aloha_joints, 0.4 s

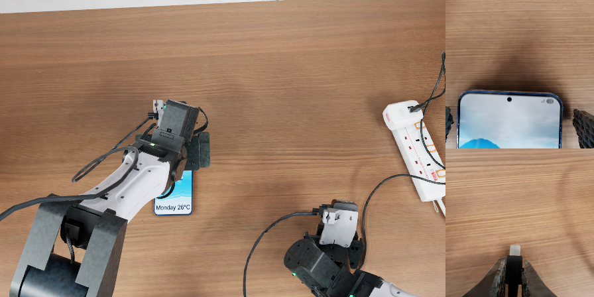R joints 50 73 6 10 45 45, 219 -171 24, 79 -17 -59, -18 -98 4, 11. L joints -23 108 58 -16 -10 -19, 387 119 21, 45 -1 -89, -2 -100 0, 89. Camera 44 44 906, 35 -2 -93, -6 -100 0
[-0.405, 1.878, 1.013, -0.277, -0.172, -0.324, 0.99, 0.868, 1.279, 0.110, 0.173, 0.787, 0.789, 0.12]

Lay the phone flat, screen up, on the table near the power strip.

[-0.404, 1.878, 1.006, -0.281, -0.169, -0.324, 1.00, 0.886, 1.241, 0.113, 0.164, 0.837, 0.803, 0.00]
